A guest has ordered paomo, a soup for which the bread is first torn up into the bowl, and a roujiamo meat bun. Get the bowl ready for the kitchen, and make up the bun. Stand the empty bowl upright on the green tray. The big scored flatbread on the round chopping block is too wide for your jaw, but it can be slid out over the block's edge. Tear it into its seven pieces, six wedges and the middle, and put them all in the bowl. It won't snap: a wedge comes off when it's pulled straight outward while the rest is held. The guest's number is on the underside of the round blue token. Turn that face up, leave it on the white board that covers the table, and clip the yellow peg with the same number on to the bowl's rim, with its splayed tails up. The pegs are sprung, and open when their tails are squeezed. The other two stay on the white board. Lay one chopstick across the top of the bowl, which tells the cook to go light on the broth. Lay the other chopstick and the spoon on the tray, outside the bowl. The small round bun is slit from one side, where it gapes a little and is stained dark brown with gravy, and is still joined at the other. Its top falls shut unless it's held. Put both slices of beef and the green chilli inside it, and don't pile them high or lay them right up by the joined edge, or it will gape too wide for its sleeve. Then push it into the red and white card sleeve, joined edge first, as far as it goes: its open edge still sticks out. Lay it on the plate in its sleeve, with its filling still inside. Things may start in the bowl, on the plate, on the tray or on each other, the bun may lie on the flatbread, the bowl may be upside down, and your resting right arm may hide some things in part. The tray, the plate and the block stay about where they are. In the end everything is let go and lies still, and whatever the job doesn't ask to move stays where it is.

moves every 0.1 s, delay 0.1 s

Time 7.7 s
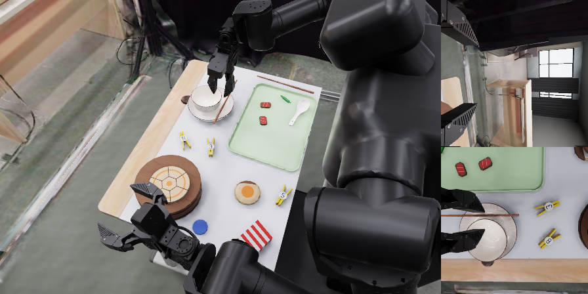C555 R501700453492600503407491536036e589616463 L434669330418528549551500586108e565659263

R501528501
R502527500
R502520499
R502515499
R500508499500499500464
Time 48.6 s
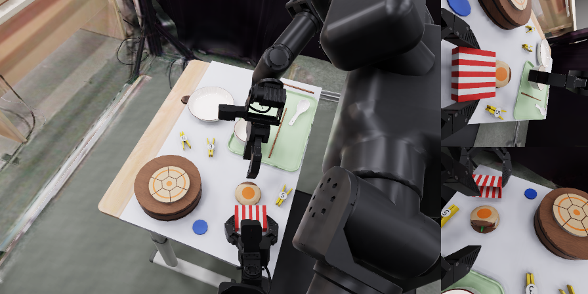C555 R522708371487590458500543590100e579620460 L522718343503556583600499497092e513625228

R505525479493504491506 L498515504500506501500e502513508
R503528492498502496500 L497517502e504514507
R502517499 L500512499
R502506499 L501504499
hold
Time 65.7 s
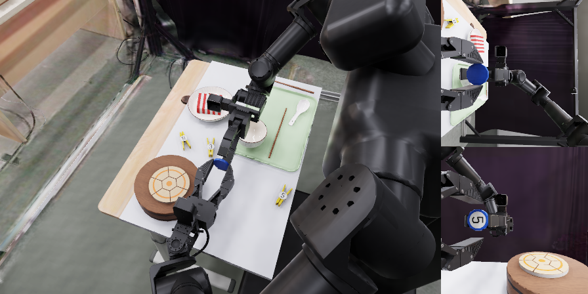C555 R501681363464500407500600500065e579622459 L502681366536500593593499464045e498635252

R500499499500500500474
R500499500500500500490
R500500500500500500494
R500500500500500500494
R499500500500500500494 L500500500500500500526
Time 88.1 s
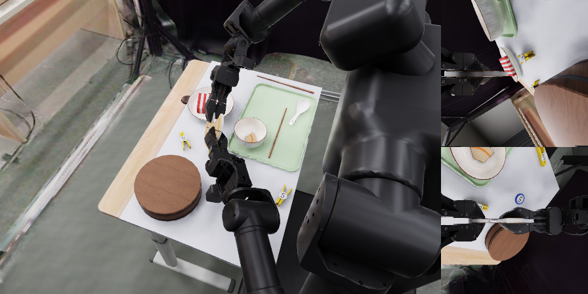C555 R493696416471565430412453494009e571603465 L496693404483520596411454495009e530659262

hold
hold
R498502508
R497504516
R495506524
R495506524
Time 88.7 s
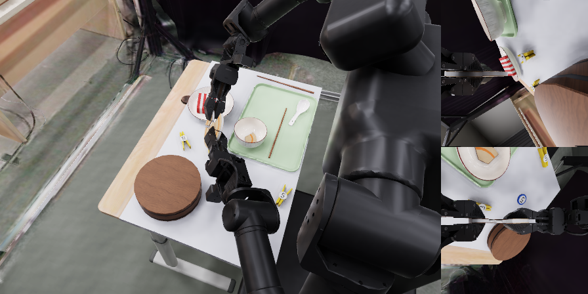C555 R492697420471565429412453494009e572604465 L495692404483520596412454494009e530659262

R511504513506505500492
R528503505512511500492
R543494495514514501492
R547490487515514502492
R549489484516515502492
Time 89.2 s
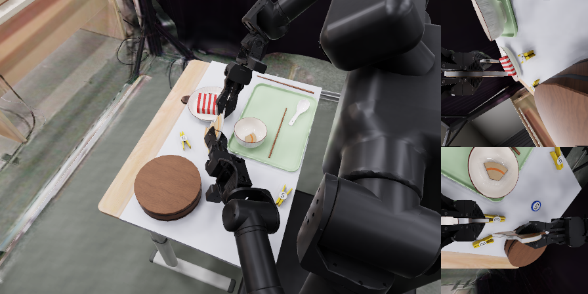C555 R504701426462577449411455499009e590597468 L495692404483520596412454494009e530659262

R549490483515515502492
R543494484513513501492
R540499484511512500492
R524509487506507500492
R513519487502503499492
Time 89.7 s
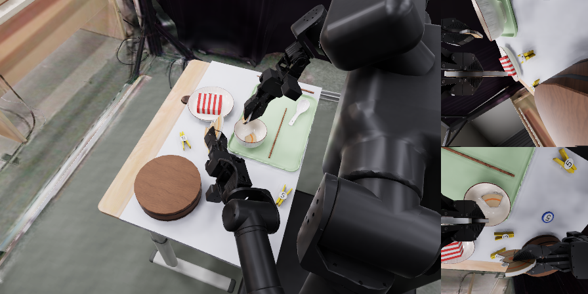C555 R525700422451585482413452509009e619591464 L495692404483520596412454494009e530659262

R501523494
R498525494
R496525497
R497525497
R499515498500500499514
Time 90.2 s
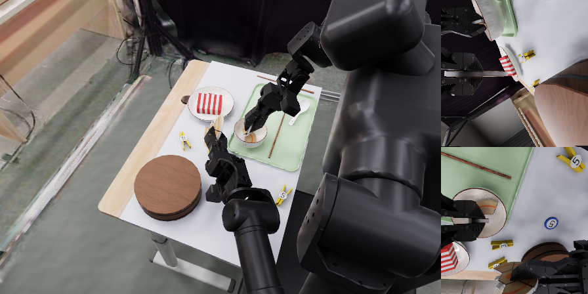C555 R524711419451586484413452510009e608595467 L495692404483520596412454494009e530659262

R501505499500500499514
R500500500500500500512
R500500500500500500505
hold
hold
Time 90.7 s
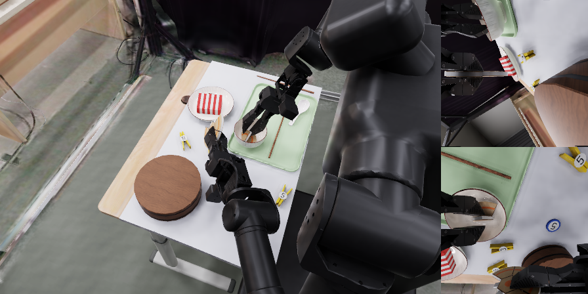C555 R524714419451586484413452510021e605596467 L495692404483520596412454494009e530659262

hold
R503489500
R505478501
R502462500499499501500
R499452500498498502500
R485447497496495502508
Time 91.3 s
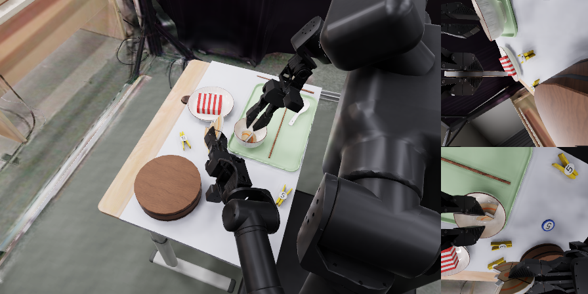C555 R527704419453587482412454508021e614593465 L495692404483520596412454494009e530659262

R473447492494491502508
R463445490494490503510
R463448492495490502507
R464457490495490503500
R465465489495491503500
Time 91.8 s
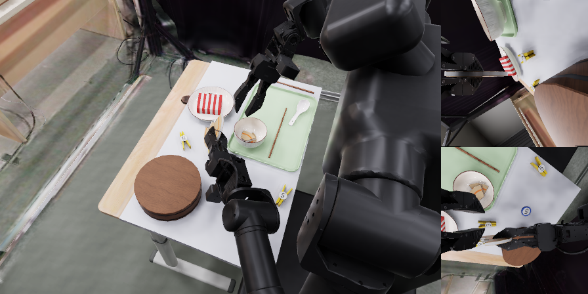C555 R515680413458584465411455499033e619590464 L495692404483520596412454494009e530659262

R472486488497494501500
R475502487499496501500
R484516486
R488522487
R492524488
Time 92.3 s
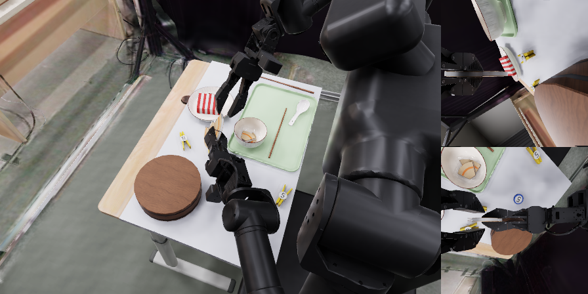C555 R503677407459581458412453494034e604591468 L495692404483520596412454494009e530659262

R492522488
R496514493500500500466
R500505498500500500466
R501501501500500500476
R500501501500500500492
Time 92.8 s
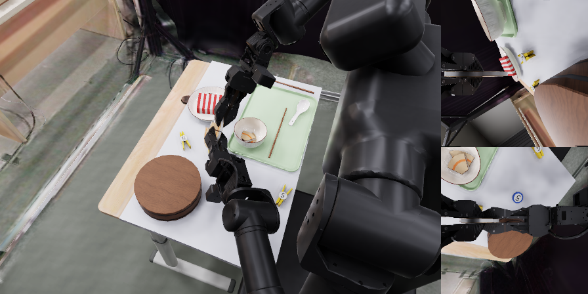C555 R500684403459581458412453494009e596593469 L495692404483520596411454494009e530659262

R500501501500500500492
R500501501500500500492
hold
R504494499
R508487497
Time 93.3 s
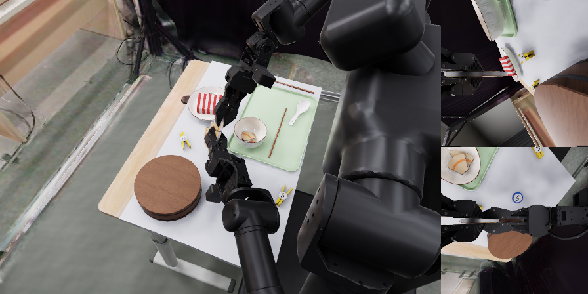C555 R500684403459581458412453494009e597592469 L496692404483520597411454494009e530659262

R510482495 L498501500
R510480493 L496504498
R514491503501502500492
R519503511503505500492
R527518519504508499492
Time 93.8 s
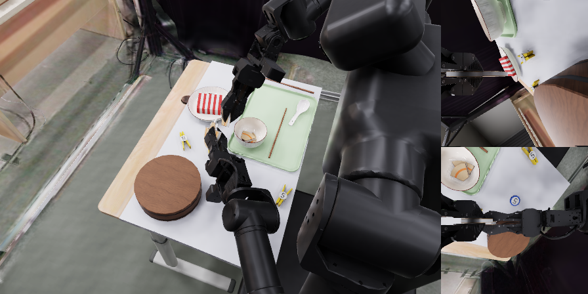C555 R506679403458582460412453495009e605591468 L495693404483520596411454494009e530659262

R531526522504508498492
R533530524504509497492
R531530523504509498492
R530529521504508498492
R528528520504507498492
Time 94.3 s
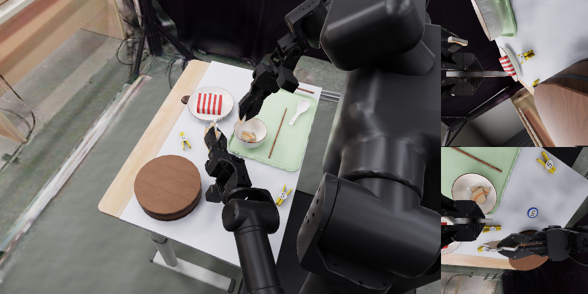C555 R520691416455585474411454505009e618591464 L495693404483520596412454494009e530659262

R519526513502505498492
R511526507501504498492
R502525501
R499525497
R497524497
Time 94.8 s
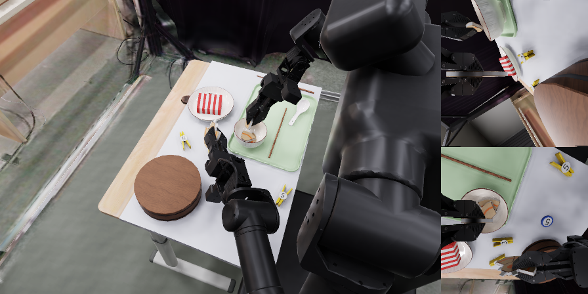C555 R525704421454587480411456510009e616592465 L495693404483520596412454494009e530659262

R498523497
R499514498500499499514
R501505499500499499514
R501501500500500500512
R500500499500500500505
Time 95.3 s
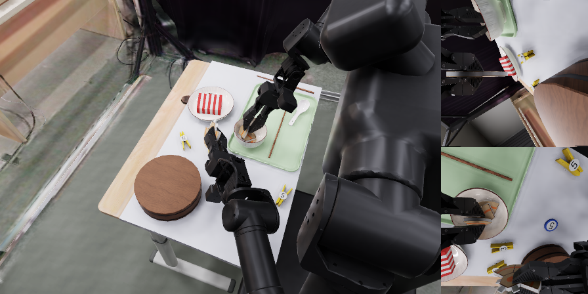C555 R524711420455587480411456509019e608595467 L495692404483520596412454494009e530659262

hold
hold
hold
hold
R503488500 L500500500499501506492
R505477501 L500500500498502512492
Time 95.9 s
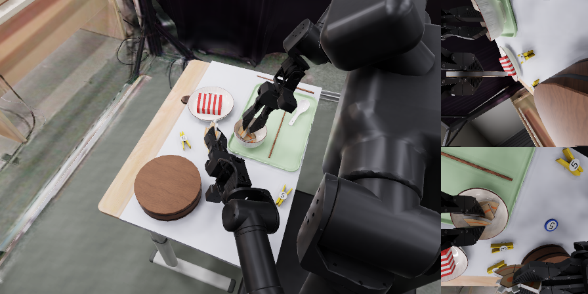C555 R525711420456587480410457509021e609594467 L495692404483520596412452494009e530659262

R494462505497498502500 L503501501497504517492e501500500
R486454507494494503500 L504501501496505521492e500500500
R470451512490490504510 L503502500495506526492
R459453514487487504510 L503501500494507530492
R451459512487486504510 L502502501493508536492
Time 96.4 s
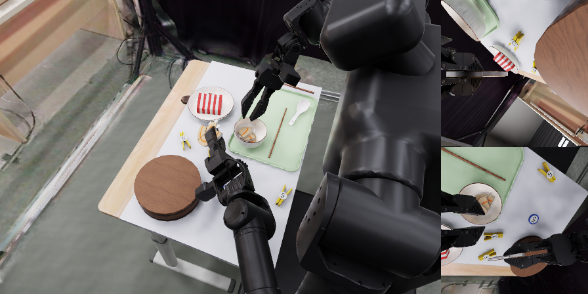C555 R521692420459583462410457504026e618591464 L494692404482519597438421505009e527658262

R452466505488486504505 L503502501492509540492
R460477500491489503500 L502503500491509543492
R468485498493492502500 L502502500491509544492e491497502
R483493499496495501500 L502502500491509544492e492497502
R493498502 L501504500491509544492
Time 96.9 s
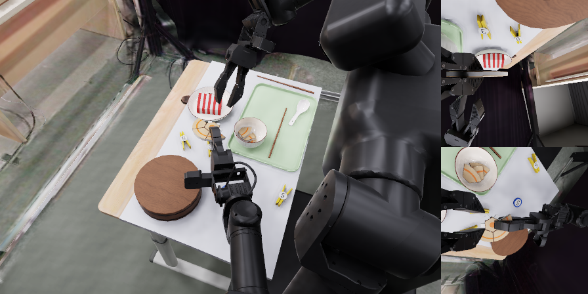C555 R503679419466572440412453494033e599592469 L495691405483519597515404522009e520655262

R499500502 L500503500491509544492
L500503499491509544492
L500502499492509544492
L499502500492509545492e489495502
L499501500492509544492e490494501
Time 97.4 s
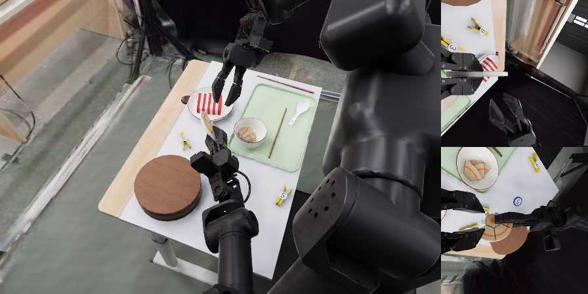C555 R502678420466572439412453494033e597592469 L496692405483519597589461523009e511651263

L497501499492508541492
L497500500493507537492
L500500500494506534492
L501499500495506528492
L502498501496505523492
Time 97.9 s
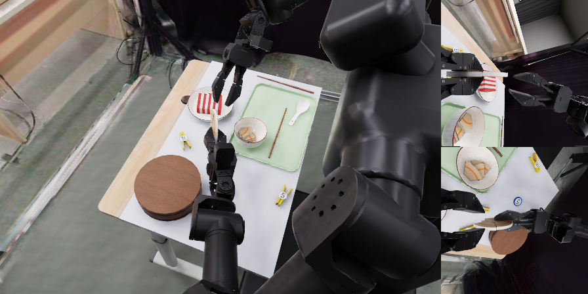C555 R502678420466572439412453494033e597592469 L495693404483520596596527511009e506648264

L501497501498503513492
L503498501500501503492
L502499500e504502499
L502500500
L502499501
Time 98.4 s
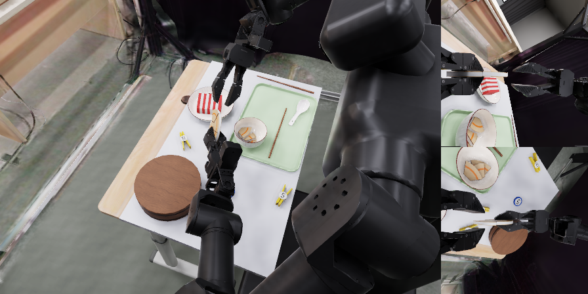C555 R502678420466572439412453494033e597592469 L494692404482520596592538509009e504646264

L502498501
L502498501
L502498501
L502499501
L502499501
L502499501
L502498501
L502498501
L501499500
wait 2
L500499500499501505492
L501499500498503511492
L500499500499502507492
hold
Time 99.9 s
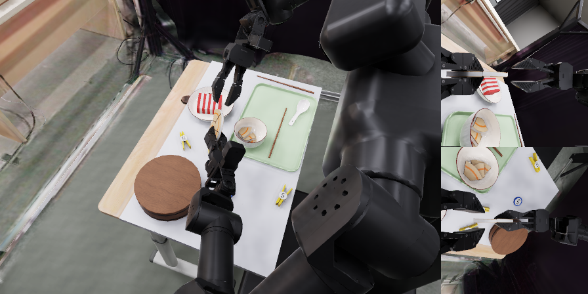C555 R502678420466572439412453494033e596592469 L495692405483520597589546506009e503646264

hold
hold
R496508493
R492516486
R493522481
R495523482
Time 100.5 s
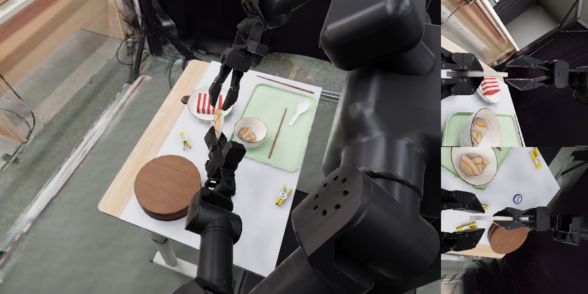C555 R499682416465571439412452494033e593593469 L495692405483520597588546506009e503646264

R498515489500500499467
R501507497500500499467
R501502501501500499477
R501501501501500500492
R500501500500500500492
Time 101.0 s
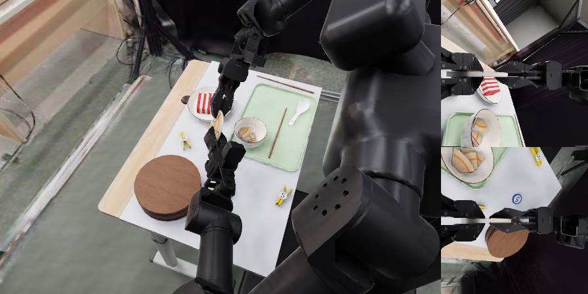C555 R498686412466572439412453494009e589595469 L495692404483520597588546506009e503646264

R500501500500500500492
R500501501
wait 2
R503495506
R505490512
R505487516
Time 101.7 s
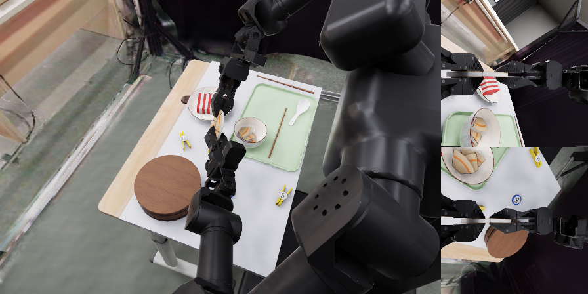C555 R499685413467572439412453493009e591594469 L495692405484519597589546506009e503646264

R504486517 L498501499
R513495512503505502492
R521505509507509503492
R533518499509512504492
R536526493510513505492
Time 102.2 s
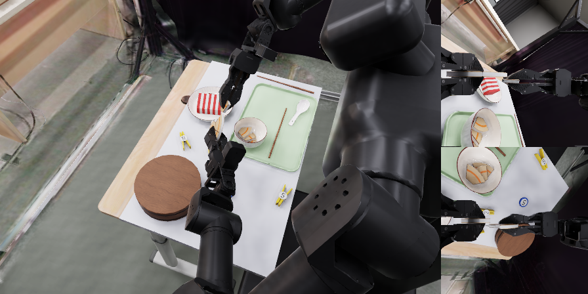C555 R505684421458575449413450498009e603592468 L495692404483520597588546506009e503646263

R540530489509513503492
R538529489509513503492
R530527488506510502492
R522526488503506501492
R509525491502503500492
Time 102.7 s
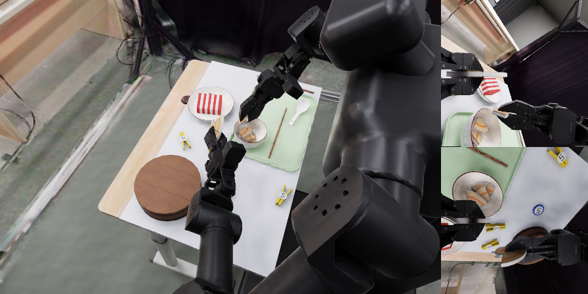C555 R520698419443577473419443508009e617592464 L495692404483520597588546506009e503646263

R503525491
R498523494
R497524496
R499515497501500500514
R502506498501500500514
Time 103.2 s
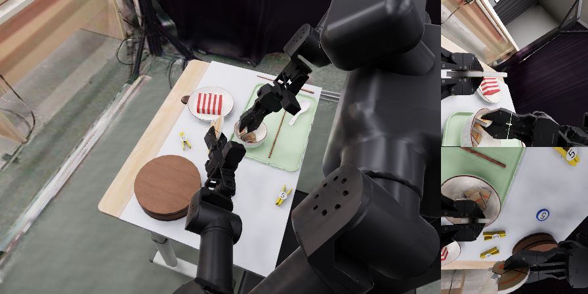C555 R519709416442577475419442509009e607596467 L495692404483520597588546506009e503646263

R503501499500500499512
R501500498499499499505
hold
hold
hold
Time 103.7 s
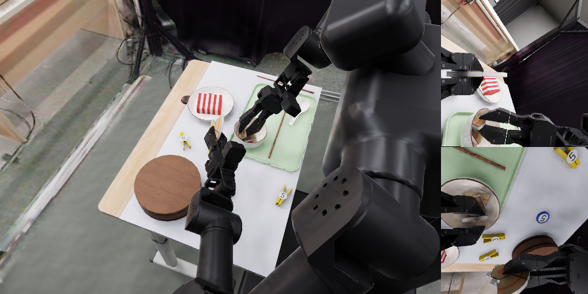C555 R520710416443578474418443509022e607596467 L495692404483520597588546506009e503646263

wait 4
R503487502
R507475503
R501458500500499500500
R494448497500497499500
R481440493499494499511
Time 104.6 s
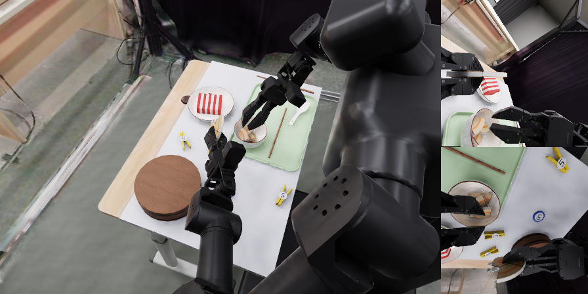C555 R522696416446580473416446506022e616592465 L495692404483520597588546506009e503646263

R475438490499492497511
R468444488500491497510
R466451486500491498505
R468474484500493499500
R471494484500496500500
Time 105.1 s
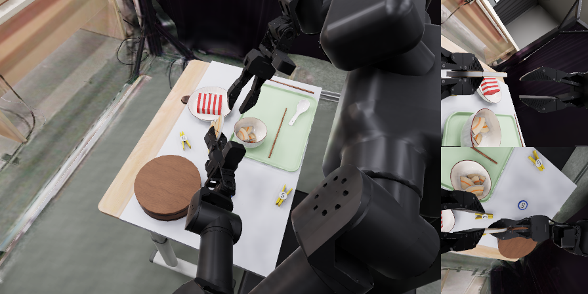C555 R510674410457583465412452496033e615590465 L495692404483520597588546506009e503646263

R480514486
R485522488
R491528488
R492528489
R497518493500499498466
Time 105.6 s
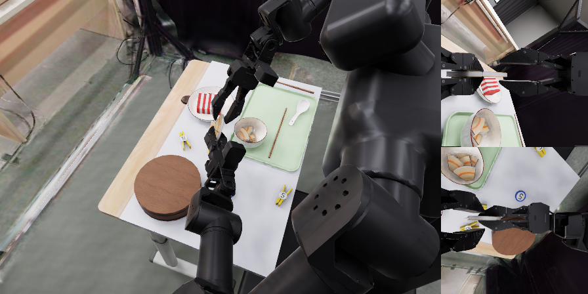C555 R500681404457583464413452495034e599592469 L495692404483520597588546506009e503646263

R502508497500500498466
R502502500500500499476
R501501499500500500492
R501501499500500500492
R501501499500500500492
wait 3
R505493497
R509486494
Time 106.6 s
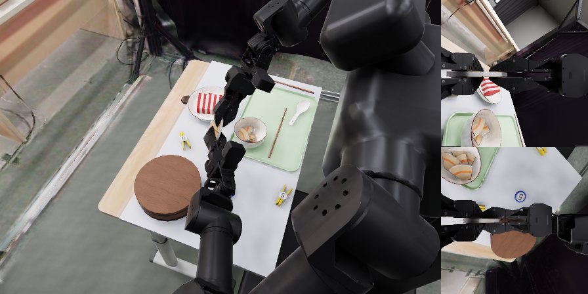C555 R500684403458583464412453495009e596593469 L495692404483520597588546506009e503646263

R511480492 L499502500
R512478491 L497503499
R520496504502503501492
R528514514504507500492
R539527518504509498492
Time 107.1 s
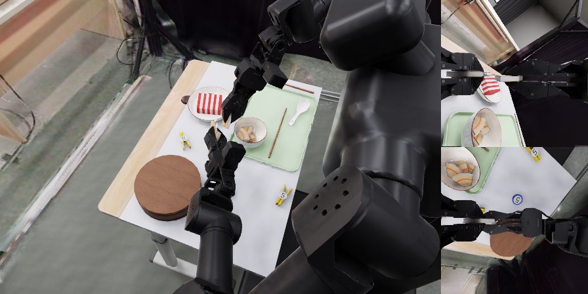C555 R507678402456584467412452496009e605591468 L495692404483520597588546506009e503646263

R541530518504509498492
R544532520504510498492
R544532520504509498492
R539531516504508497492
R532530514503507497492
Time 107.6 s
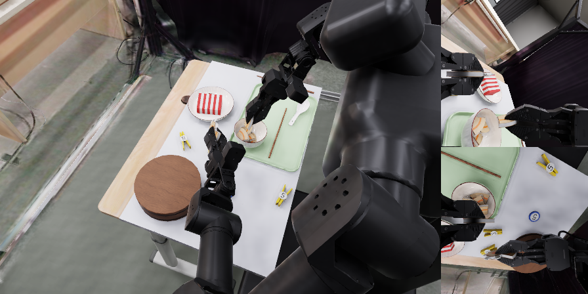C555 R526693413452586482412452506009e619591464 L495692404483520597588546506009e503646263

R519528506502504498492
R509529504501502498492
R501527498
R498527500
R499517499501500499514
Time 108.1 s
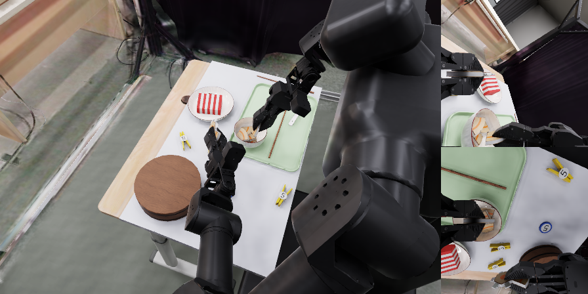C555 R531706416452587487412453510009e615593465 L495692404483520597588546506009e503646263

R501507500501500499514
R502502499500500500512
R501501499499500500505
R502501500
R501501502
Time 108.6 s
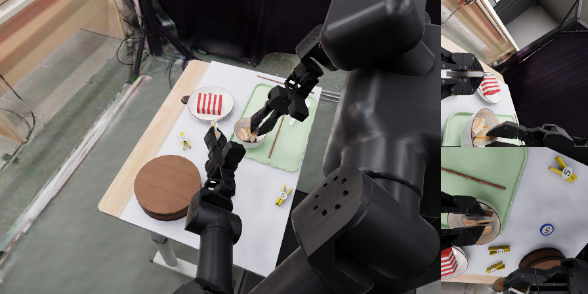C555 R531709415453587487412453509021e611595466 L495692404483520597588546506009e503646263

hold
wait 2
R502488502
R504475502
R484466503498497501506
R466464504497493501506
